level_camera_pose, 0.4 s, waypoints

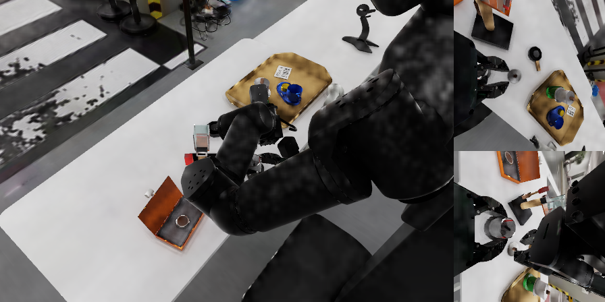R 87 862 617, -67 50 55, 64 0 77, 56. L 92 827 693, -8 87 49, 98 -1 17, 29. Camera 918, 0 79 62, 100 0 0
R522715404433550555564500577056 L523707423492587549598499517029

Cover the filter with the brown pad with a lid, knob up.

R522716404434550555564500577015 L523707423492587549599500517030
